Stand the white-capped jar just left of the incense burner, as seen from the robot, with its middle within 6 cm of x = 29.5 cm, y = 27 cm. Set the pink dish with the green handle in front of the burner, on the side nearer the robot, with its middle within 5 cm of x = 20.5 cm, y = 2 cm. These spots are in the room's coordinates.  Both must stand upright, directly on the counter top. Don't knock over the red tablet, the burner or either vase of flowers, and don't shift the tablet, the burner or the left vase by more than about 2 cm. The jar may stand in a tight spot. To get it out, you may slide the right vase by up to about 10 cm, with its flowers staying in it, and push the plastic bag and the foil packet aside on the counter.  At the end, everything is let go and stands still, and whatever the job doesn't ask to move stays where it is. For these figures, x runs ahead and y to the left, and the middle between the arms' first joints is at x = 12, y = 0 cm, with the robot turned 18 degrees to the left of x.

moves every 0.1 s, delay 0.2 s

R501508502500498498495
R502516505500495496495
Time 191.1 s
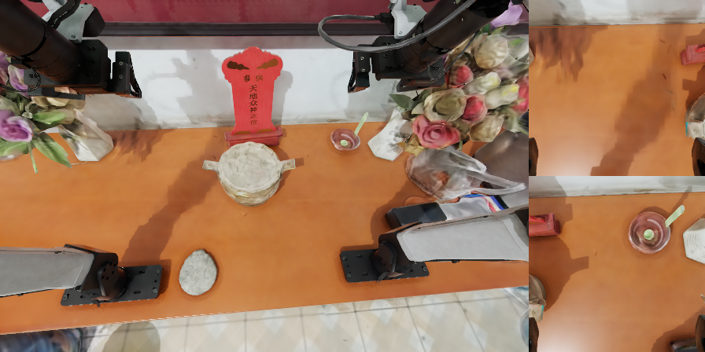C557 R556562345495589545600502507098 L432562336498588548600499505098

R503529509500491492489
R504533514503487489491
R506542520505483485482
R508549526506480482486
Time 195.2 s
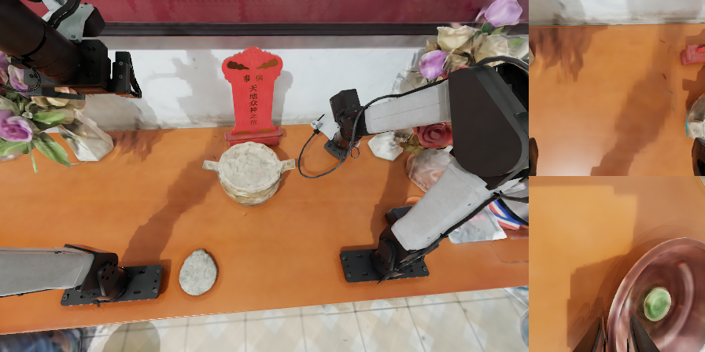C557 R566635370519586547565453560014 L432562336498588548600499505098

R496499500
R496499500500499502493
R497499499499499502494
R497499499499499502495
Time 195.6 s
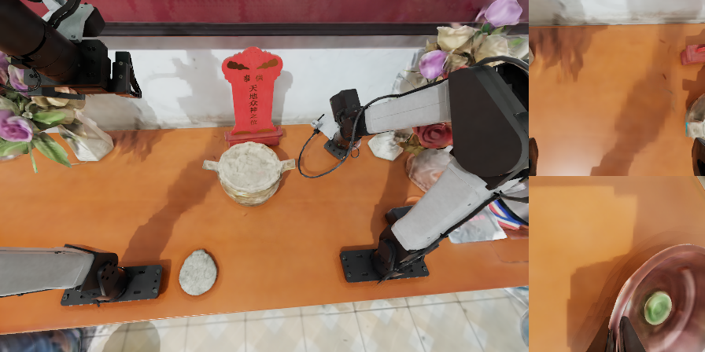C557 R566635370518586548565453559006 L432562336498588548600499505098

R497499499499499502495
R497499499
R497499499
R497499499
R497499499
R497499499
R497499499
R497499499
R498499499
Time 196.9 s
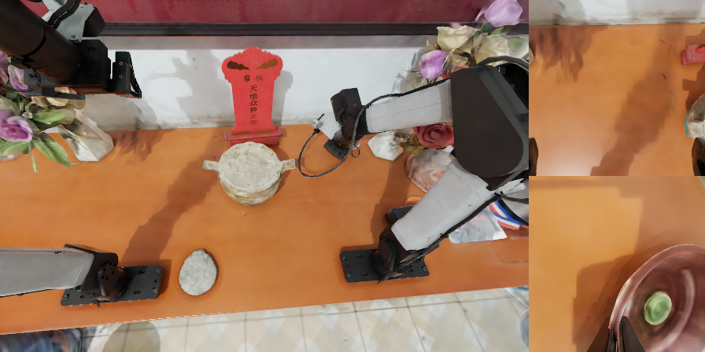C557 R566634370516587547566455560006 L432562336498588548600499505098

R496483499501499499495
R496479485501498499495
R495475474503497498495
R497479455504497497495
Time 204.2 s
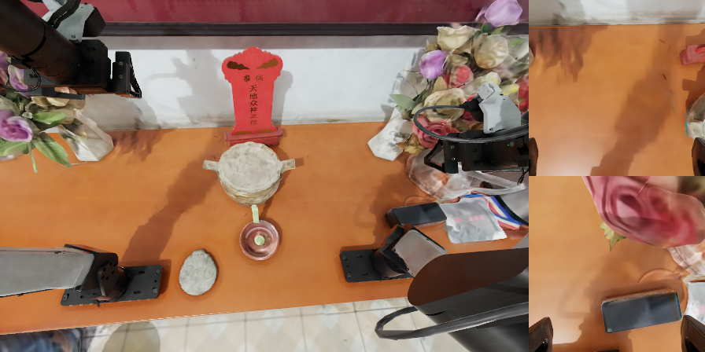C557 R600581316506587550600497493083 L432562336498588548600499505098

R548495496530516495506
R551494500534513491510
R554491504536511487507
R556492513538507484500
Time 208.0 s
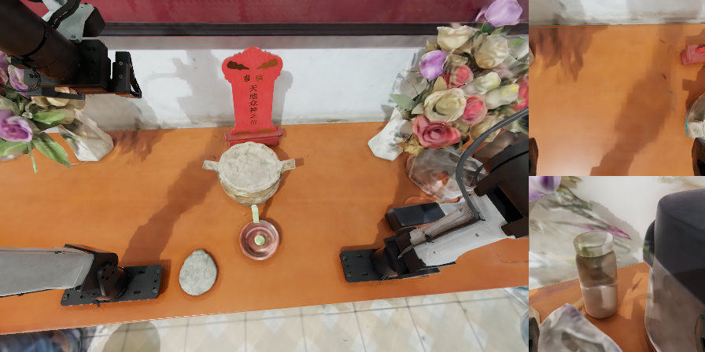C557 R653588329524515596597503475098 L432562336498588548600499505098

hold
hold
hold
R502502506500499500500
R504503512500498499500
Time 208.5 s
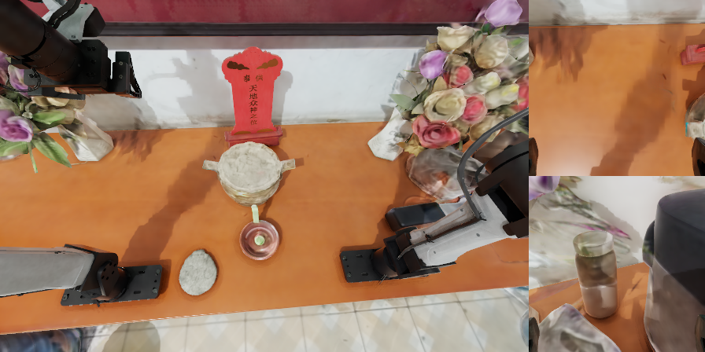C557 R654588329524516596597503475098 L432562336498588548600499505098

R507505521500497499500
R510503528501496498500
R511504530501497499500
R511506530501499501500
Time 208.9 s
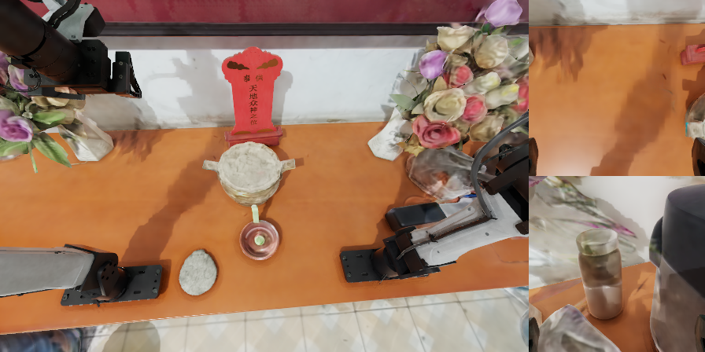C557 R654590333519516597598504480098 L432562336498588548600499505098

R508510529501500503500
R505513528500500504500
R504516527500501505500
R503516526499502505500
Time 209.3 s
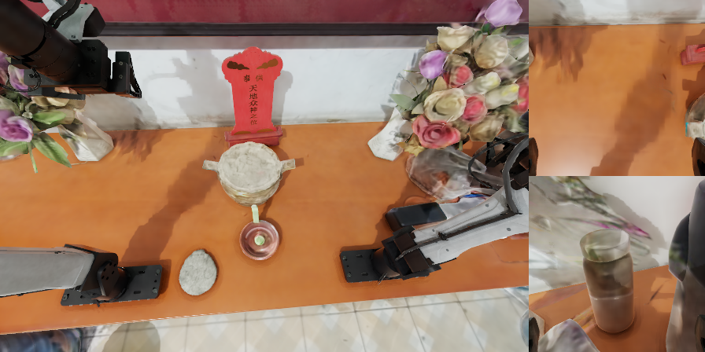C557 R655594343512516598599508486098 L432562336498588548600499505098

R503516527499503502500
R504514528498503499500
R507512529499504496500
R509510529499505494500
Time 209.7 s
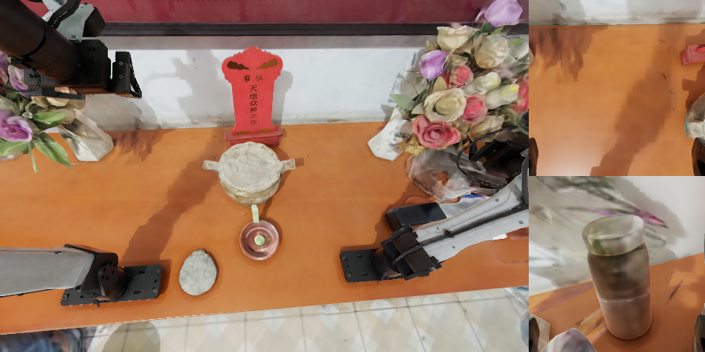C557 R653601352508519598598514489098 L432562336498588548600499505098

R510507524499505494500
R510505519499505495500
R510500510500505495500
R509499505501505496500
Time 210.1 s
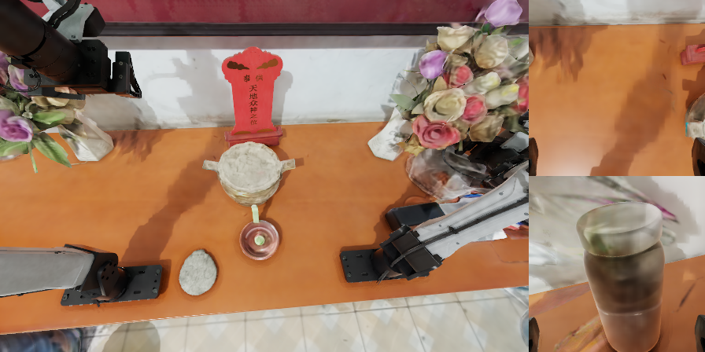C557 R653606362508521597599511490098 L432562336498588548600499505098

R507499501501504497500
R506499501501504498500
R505499501500503498500
R504499501500503499500
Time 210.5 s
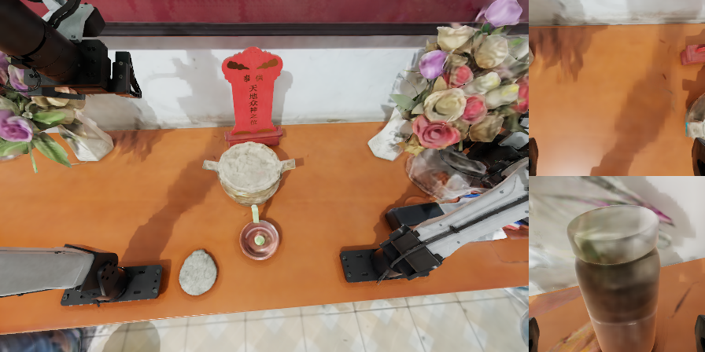C557 R654606363509521597599509488098 L432562336498588548600499505098

R503500501
R502500501
hold
hold
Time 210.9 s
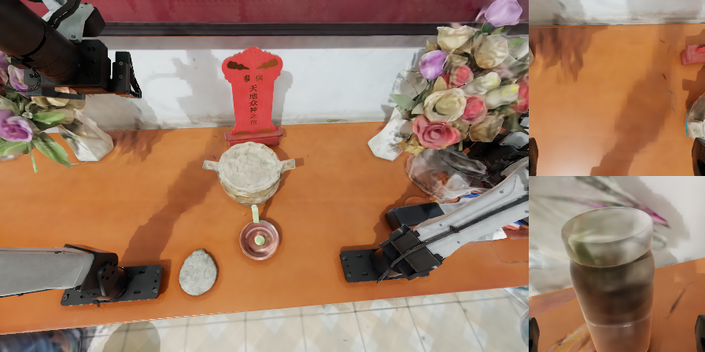C557 R655606363512521597599508486098 L432562336498588548600499505098

hold
hold
R499501506501498499492
R498501513501496498492
R498504518501496499494
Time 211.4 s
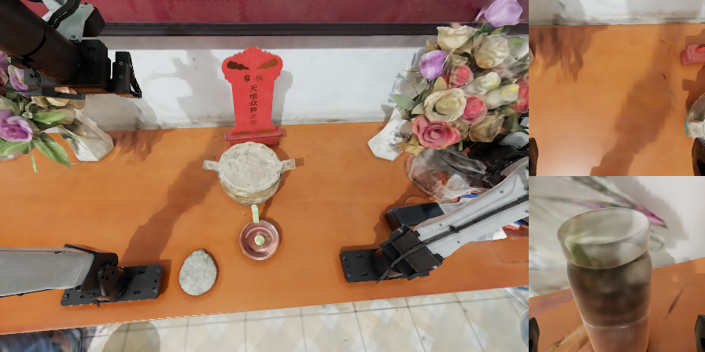C557 R655606363512521597599508486096 L432562336498588548600499505098

R499505520501496500500
R500507518500498501500
R502509518500500502500
R503508518500502501500
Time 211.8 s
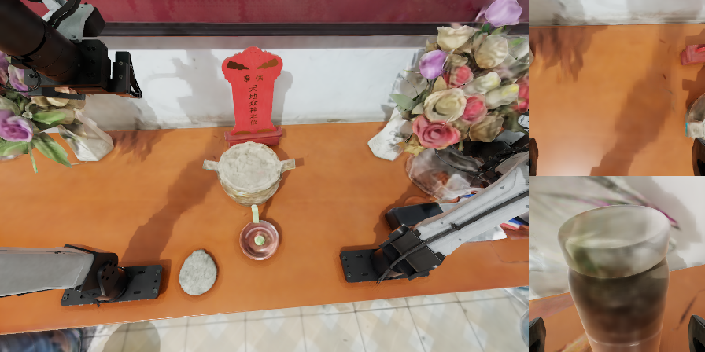C557 R654608369508520598599508490089 L432562336498588548600499505098

R504505520501503499500
R506499520502504496500
R507495520503504494500
R507494515503505494500
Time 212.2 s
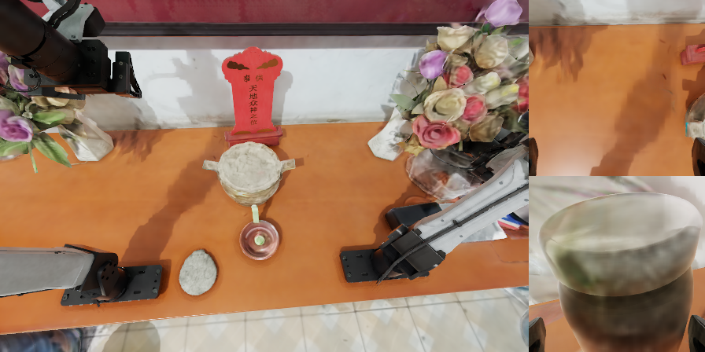C557 R654611376507520598599510491089 L432562336498588548600499505098

R506494511503504494500
R504496506502503496500
R505496503501502497500
R504496502501501498491
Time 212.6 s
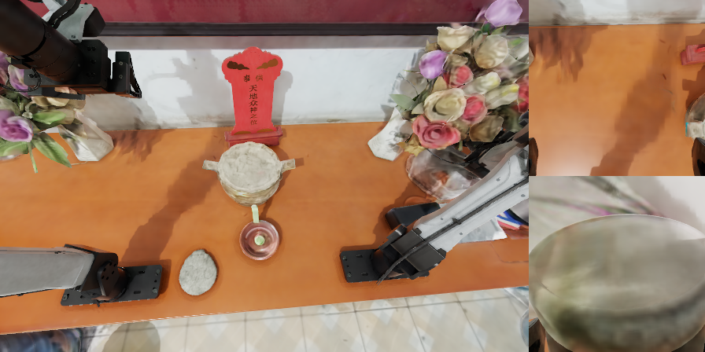C557 R655610380512518598599505487089 L432562336498588548600499505098

R503497502501501498491
R502498501500500499460
R501499501500500499460
R500499501500499499460
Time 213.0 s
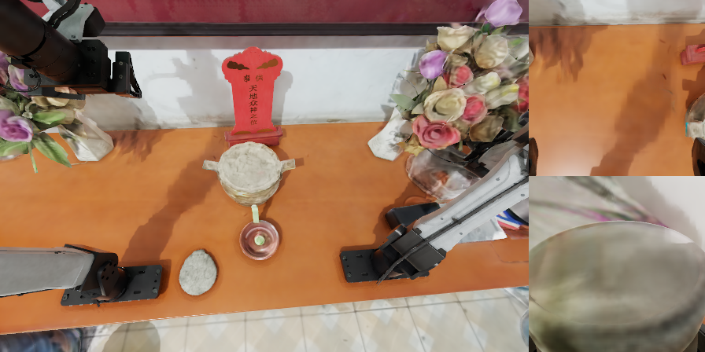C557 R656609381514517598599503485080 L432562336498588548600499505098

R500499501500499499460
R500499501500499500460
hold
hold
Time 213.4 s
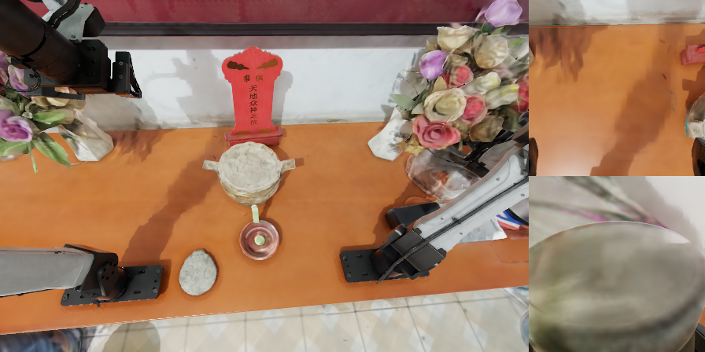C557 R656609381514517598599503485078 L432562336498588548600499505098

hold
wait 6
R496496496501496499490 L499495495503500499500
R492493493502493499490 L497489489505500499500
R491488487503491499490 L495480480510500498500
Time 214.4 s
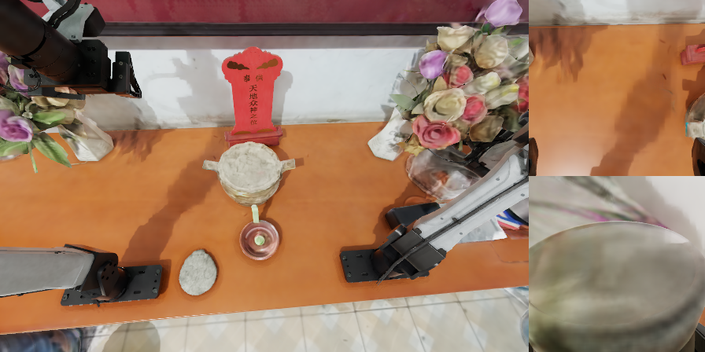C557 R656609381513517598599503486078 L432562336498587548600499505098

R492484483505491499490 L494474474513500497500
R496479478506493499490 L494472471515500497500
R498474476507496499490 L494472472515500497500
R499469474508499499490 L494474474514500497500
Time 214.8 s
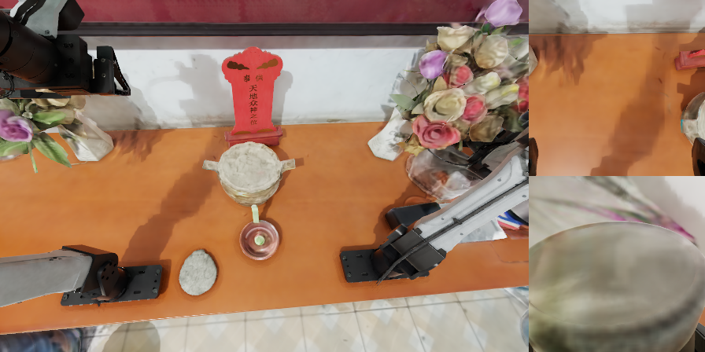C557 R654609379505516599600505494078 L431556329500582557600496505098

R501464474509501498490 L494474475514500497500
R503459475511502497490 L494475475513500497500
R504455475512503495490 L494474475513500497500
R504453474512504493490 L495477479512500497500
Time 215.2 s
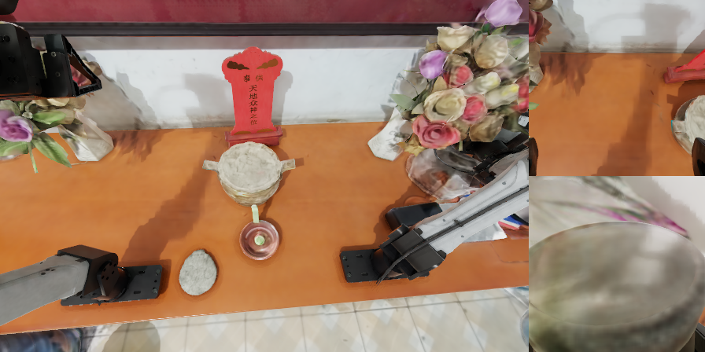C557 R656608371504513599599511495078 L429545319503570571600491504098

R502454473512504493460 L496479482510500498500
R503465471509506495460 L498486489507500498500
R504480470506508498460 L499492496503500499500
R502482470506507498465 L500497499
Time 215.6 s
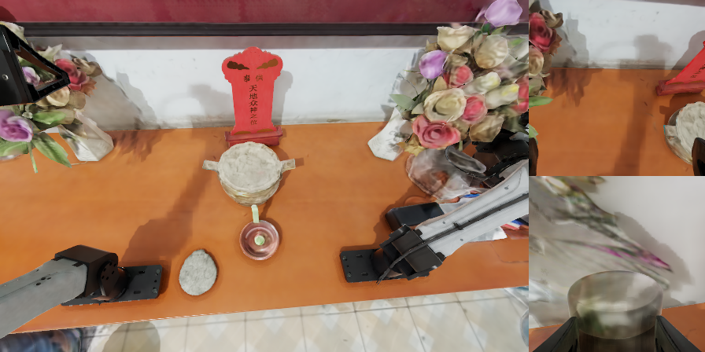C557 R657596365506502600600503494042 L427540312505561579599488503098

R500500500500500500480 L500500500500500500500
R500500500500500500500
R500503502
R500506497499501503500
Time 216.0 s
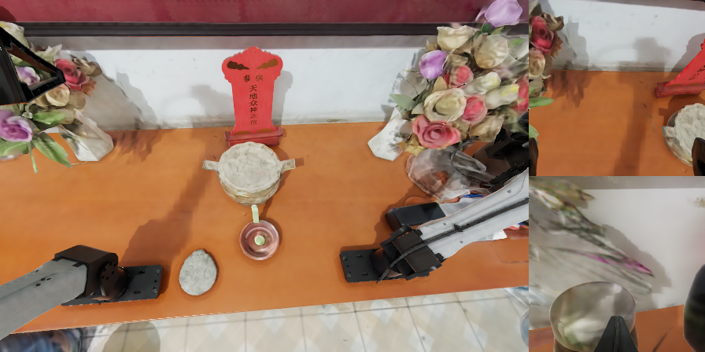C557 R659592360510497599600500490000 L427539312505561579599488503098

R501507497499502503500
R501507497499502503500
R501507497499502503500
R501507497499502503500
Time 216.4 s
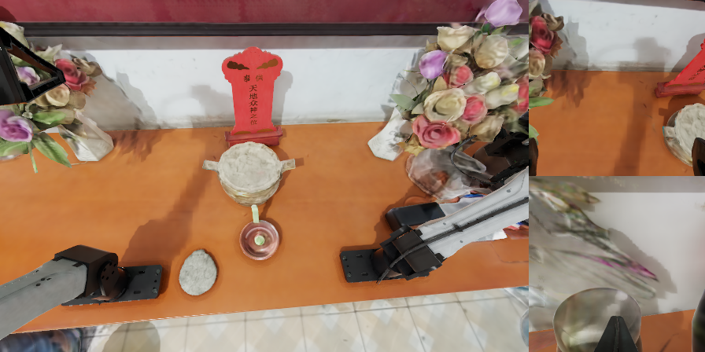C557 R659592360509497600600500491000 L427539312505561579599488503098

R503507493498504506522
R505507488498506508522
R505509485496506510539
R505507484495507509524
R500507487494505508536
R496508490492504506524
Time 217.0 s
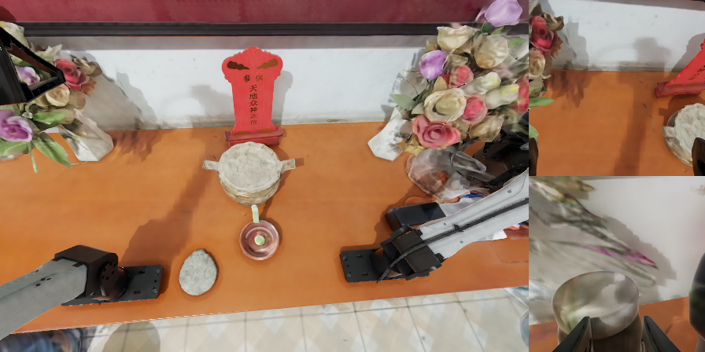C557 R659596358511501599599506489038 L427539312505561579599488503098

R493513495491502504535
R491516497489501503523
R490517501489500502512
R490516504490500501500
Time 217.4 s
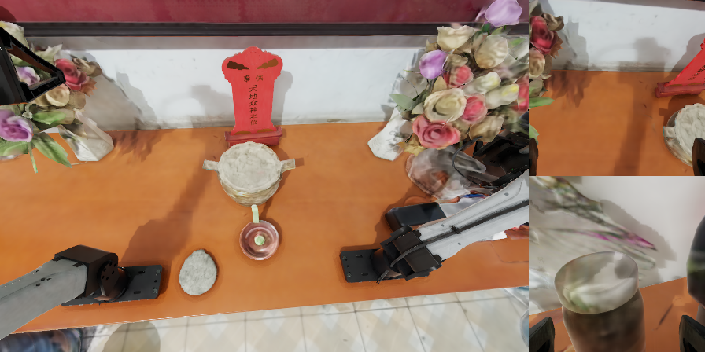C557 R657600355512510599598511487090 L427539312505561579599488503098

R491514509491499500500
R493512513492499498500
R498508517494500497500
R503505519495501496500
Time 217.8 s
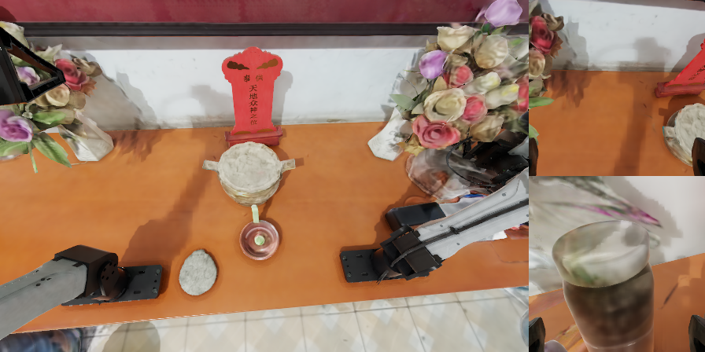C557 R655606357511518598598512487090 L427539312505561579599488503098

R506504521496501496500
R507508520496501497500
R507510518497502498500
R507509517498502499500
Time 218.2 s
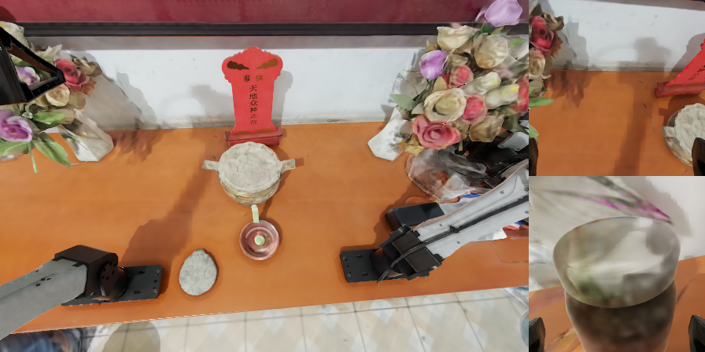C557 R654607363510522597599507488090 L427539312505561579599488503098

R507506514
R507502513
R506498509
R505498507
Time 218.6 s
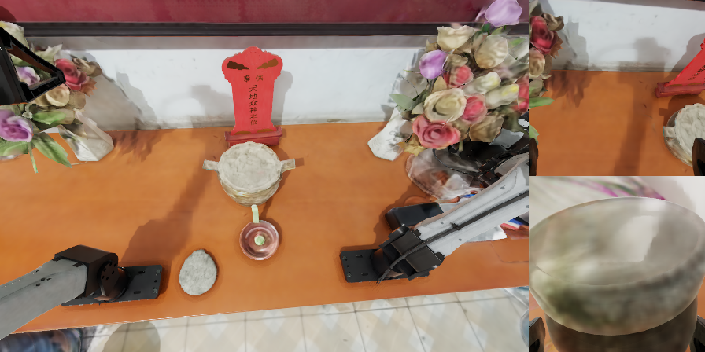C557 R655611367510525596599507488090 L427539312505561579599488503098

R505497505500501499491
R504497504500501499491
R504497504500501499460
R503499503500501500460
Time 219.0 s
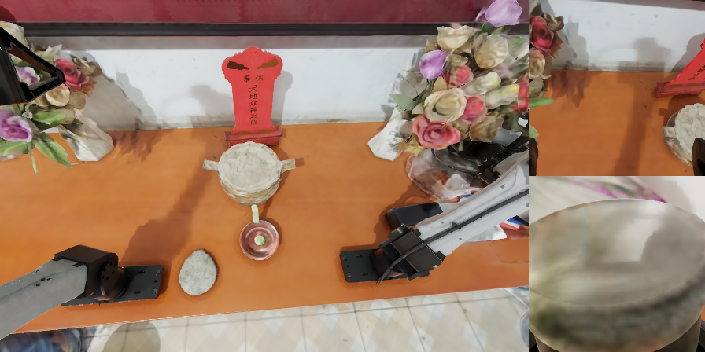C557 R655612369510524596599506488084 L427539312505561579599488503098

R502499503500500500460
R502498503500500500460
R502498502500500499460
R501499501
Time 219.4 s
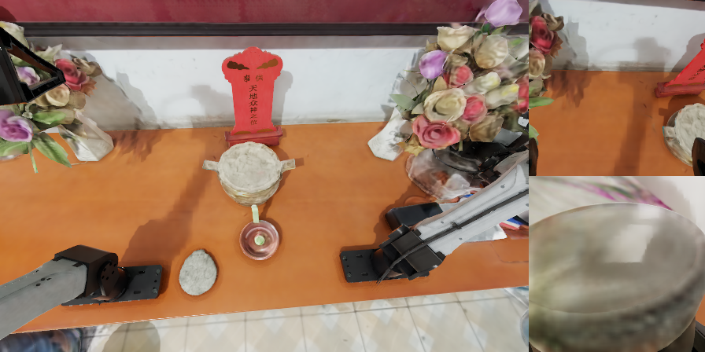C557 R656611369511524596599506487079 L427539312505561579599488503098

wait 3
R500492499502500496490
R500485499504499493490
R501479495507499491490
R501472492509499488490
R502468485512501489490
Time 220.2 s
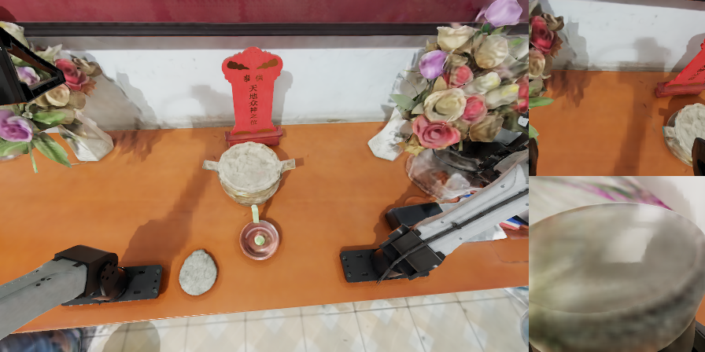C557 R656611369511524596599506487079 L427539312505561579599488503098

R503465479514502490490
R505462474515503492490
R505458473515503494490
R502455474515501494490
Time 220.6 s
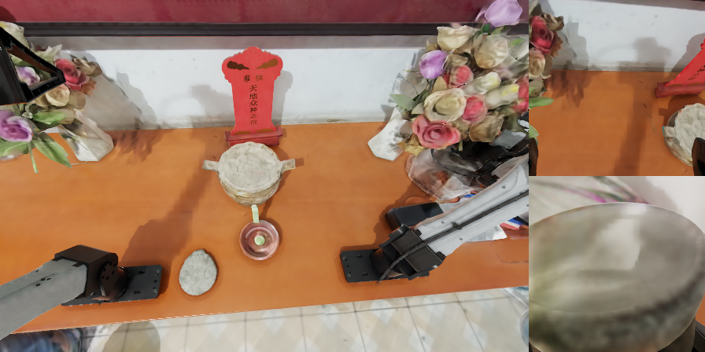C557 R657610366515520597599504484079 L427539312505561579599488503098

R498451475515499492490
R495446477514497490490
R494443477514497488490
R494441477513497487490
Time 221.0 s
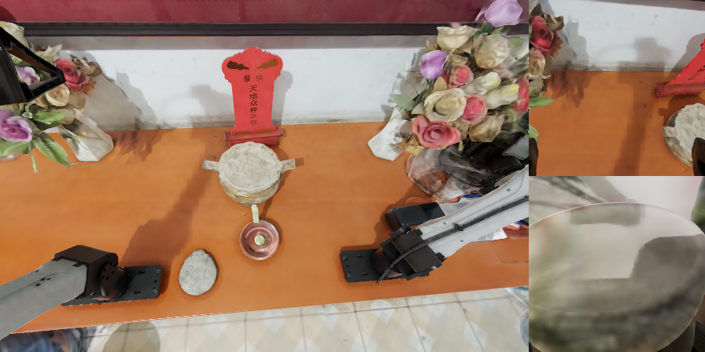C557 R660607358520513597597508479079 L427539312505561579599488503098

R493444475512497487490
R493447474510496488490
R492450474509496489490
R491453474507496492490
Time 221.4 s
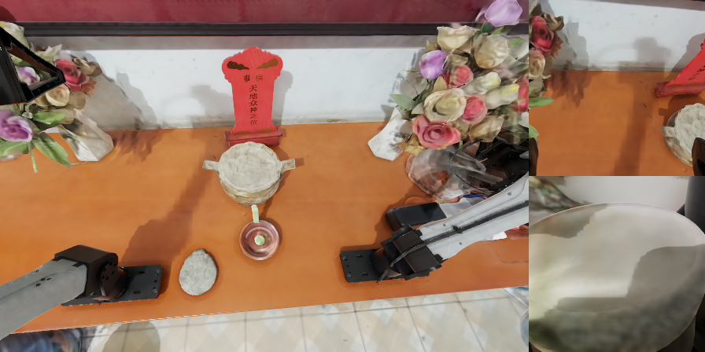C557 R661597351520503598598506480079 L427539312505561579599488503098

R492456473506497493490
R493457472505499496490
R494460472503499498490
R494461474
